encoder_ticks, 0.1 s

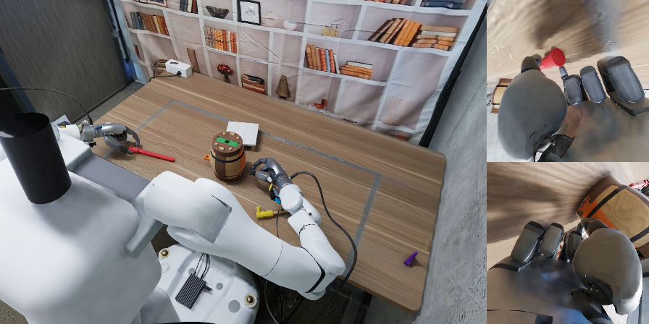R joints -39 -60 -54 -90 17 21 2, 496 -94 56, -11 81 -57, -98 2 21, 0, tips -50 -162 223, -52 -167 225, -28 -136 138, -7 -141 132, 7 -152 120. L joints 86 62 -5 -75 17 -42 5, 400 411 24, 7 -46 -89, 98 18 -1, 42, tips -69 141 222, -68 194 222, -32 148 125, -15 158 120, 5 162 111. Camera -231 -439 965, 60 31 -73, 46 -89 0
1603,1369,1433,1028,2239,2287,2066,0,-50,-162,223,-52,-167,225,-28,-136,138,-7,-141,132,7,-152,120,3024,2756,1990,1198,2244,1569,2108,42,-69,141,222,-68,194,222,-32,148,125,-15,158,120,5,162,111

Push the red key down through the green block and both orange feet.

1603,1369,1433,1028,2239,2287,2066,0,-50,-162,223,-53,-167,225,-28,-136,138,-7,-141,132,7,-152,120,3009,2747,2005,1205,2254,1571,2111,41,-69,141,222,-68,194,222,-32,148,126,-15,158,120,5,162,111
